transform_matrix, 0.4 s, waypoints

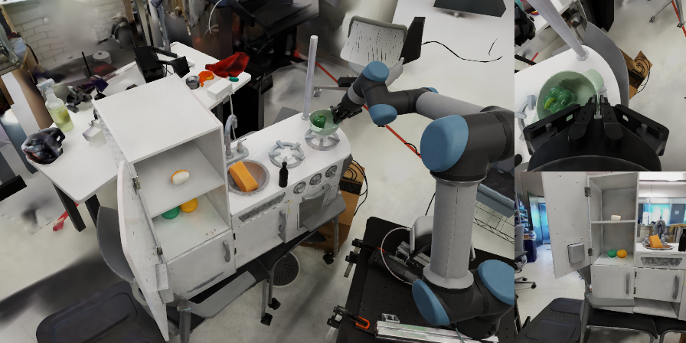R 571 -485 353, 34 -17 -92, -76 -62 -17, 7. Camera 371 689 1312, 28 -62 -74, -91 -42 0
matrix: 0.547 -0.763 0.344 0.571 -0.765 -0.623 -0.165 -0.485 0.341 -0.173 -0.924 0.353; gripper: 0.007

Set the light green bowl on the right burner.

matrix: 0.550 -0.762 0.340 0.572 -0.766 -0.623 -0.158 -0.485 0.332 -0.174 -0.927 0.348; gripper: 0.000
